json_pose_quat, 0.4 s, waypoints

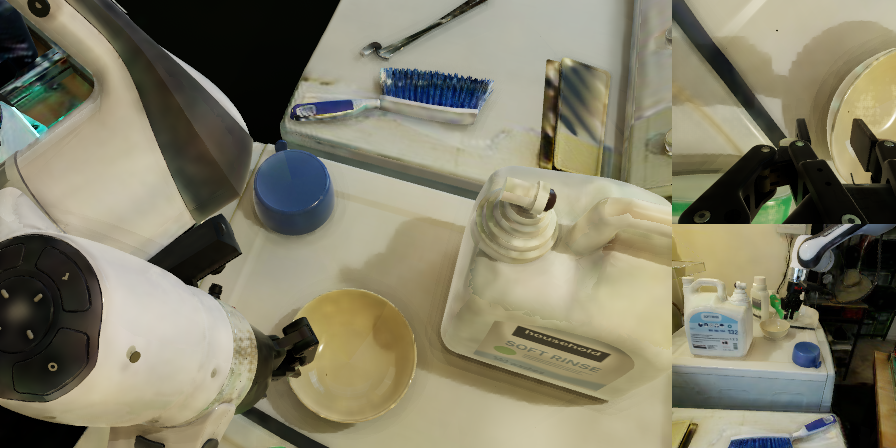R 609 40 161, 7 22 -97, 34 91 23, 36. Camera 729 2 715, -30 33 -89, 75 67 0
{"arm": {"position": [0.609, 0.040, 0.161], "rotation": [0.014, 0.174, 0.978, 0.117], "gripper": 0.036}}

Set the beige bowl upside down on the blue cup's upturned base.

{"arm": {"position": [0.619, 0.049, 0.141], "rotation": [0.019, 0.171, 0.978, 0.120]}}
